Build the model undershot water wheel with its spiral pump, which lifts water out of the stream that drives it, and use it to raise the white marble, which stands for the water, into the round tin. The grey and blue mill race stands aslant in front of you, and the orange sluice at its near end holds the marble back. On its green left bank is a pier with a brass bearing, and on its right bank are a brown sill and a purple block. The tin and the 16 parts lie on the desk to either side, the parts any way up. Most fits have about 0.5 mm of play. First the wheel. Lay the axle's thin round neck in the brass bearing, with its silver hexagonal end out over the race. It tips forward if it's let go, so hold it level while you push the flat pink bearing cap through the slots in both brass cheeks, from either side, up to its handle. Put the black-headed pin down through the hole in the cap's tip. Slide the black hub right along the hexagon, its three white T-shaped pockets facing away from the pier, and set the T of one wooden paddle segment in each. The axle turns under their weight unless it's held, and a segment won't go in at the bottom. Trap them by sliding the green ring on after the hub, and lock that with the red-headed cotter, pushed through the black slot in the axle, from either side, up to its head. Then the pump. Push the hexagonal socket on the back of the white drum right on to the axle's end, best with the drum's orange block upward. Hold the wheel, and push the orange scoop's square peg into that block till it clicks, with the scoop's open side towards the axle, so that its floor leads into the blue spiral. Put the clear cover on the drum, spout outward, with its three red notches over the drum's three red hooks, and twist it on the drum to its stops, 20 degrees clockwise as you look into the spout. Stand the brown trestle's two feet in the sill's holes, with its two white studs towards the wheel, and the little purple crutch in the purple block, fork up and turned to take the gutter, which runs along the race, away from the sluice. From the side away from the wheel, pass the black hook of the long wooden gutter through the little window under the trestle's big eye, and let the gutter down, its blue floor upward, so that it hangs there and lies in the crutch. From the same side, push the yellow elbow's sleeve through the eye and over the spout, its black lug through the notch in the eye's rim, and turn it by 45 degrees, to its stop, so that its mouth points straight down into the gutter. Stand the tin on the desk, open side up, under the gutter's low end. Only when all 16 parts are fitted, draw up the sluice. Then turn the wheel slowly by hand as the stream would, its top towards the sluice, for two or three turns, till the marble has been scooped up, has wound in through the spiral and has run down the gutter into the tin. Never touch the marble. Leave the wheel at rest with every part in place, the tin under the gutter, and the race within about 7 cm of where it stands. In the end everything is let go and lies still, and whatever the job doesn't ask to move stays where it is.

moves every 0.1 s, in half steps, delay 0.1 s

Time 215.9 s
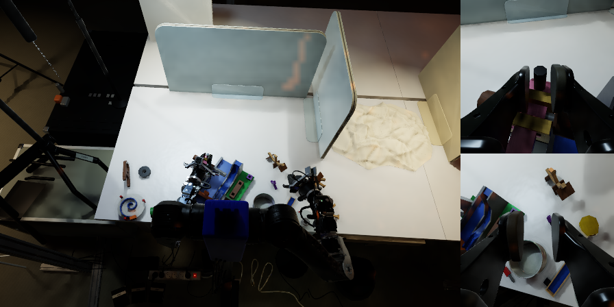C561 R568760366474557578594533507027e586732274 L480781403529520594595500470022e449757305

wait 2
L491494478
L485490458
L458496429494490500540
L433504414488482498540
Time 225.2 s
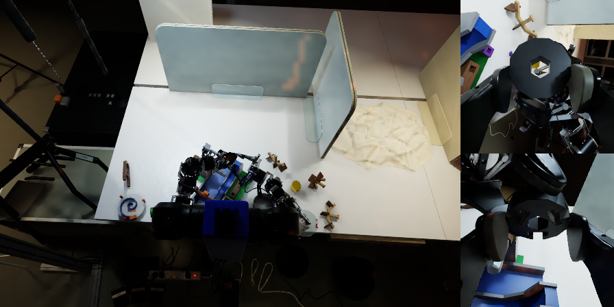C561 R507765388415483550553474581058e565751316 L507765387581546537547412506058e456757318

R498500500500500500486
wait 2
R496500498 L500502500498500500514
R496498498 L500502498498500502513
R498498498 L480490491500500502510
L459478481
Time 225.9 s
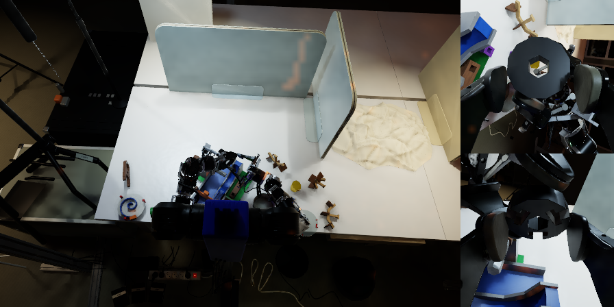C561 R506765388415484550553474581058e564751316 L507764387581545536547412506070e454757317

L427478482504498510500
Re510494508 L405486483509496520500
Re510492510 L384498492515494538500
L370506496520494549500
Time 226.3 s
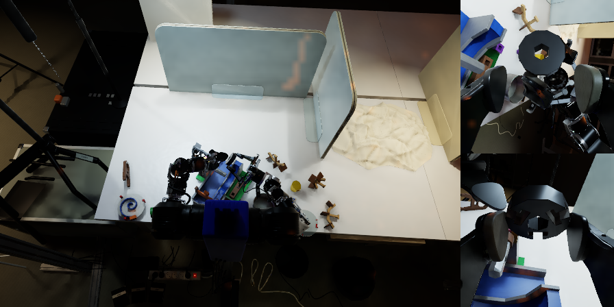C561 R505766387415483550553475581058e565751315 L492760384576552540556417501070e445755315

R506522494494502492490 L364510500524496553500
R503550480485506482490 L364508500524496553500
R501588460473510469490 L364510500522494555500e407456467
R500612444465510463490 L364508500522494555500e411452463
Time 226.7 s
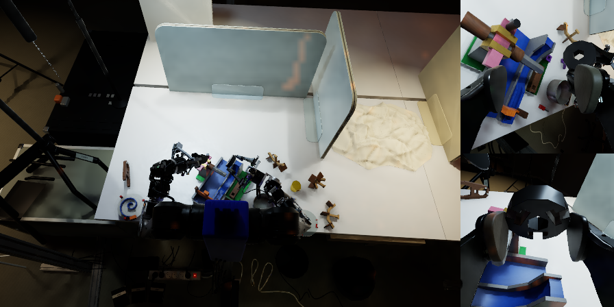C561 R506771386415494553553474581058e566751314 L470761385557565551578438492070e431751311

R498602444469508469490 L362508498522496555500
R499582454475508475490 L366508496522496553500
R497544470486504486490 L388506495517494543500
R496516484494500498490 L410508493511496536500
